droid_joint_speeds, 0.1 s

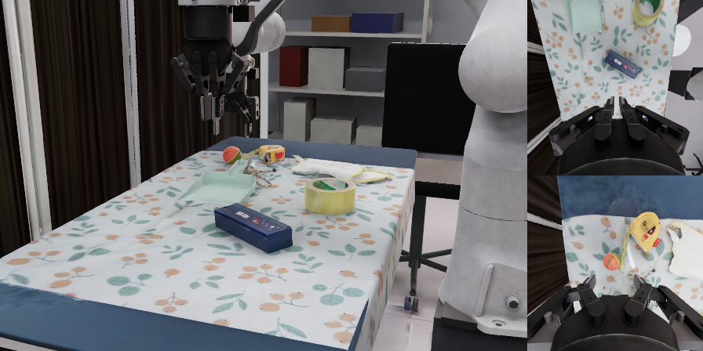R joints 20 32 -23 -107 17 137 30, 642 -258 91, 2 -1 -100, -100 -6 -2, 75. L joints -11 -15 9 -142 3 126 41, 441 238 246, -1 0 -100, -100 -1 1, 12. Camera 15 1061 406, 36 -89 -28, -93 -38 0

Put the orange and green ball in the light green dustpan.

[-0.03, 0.05, 0.01, 0.07, 0.01, -0.02, -0.02, 0.12, 0.00, 0.00, 0.00, 0.00, 0.00, 0.00, 0.00, 0.86]
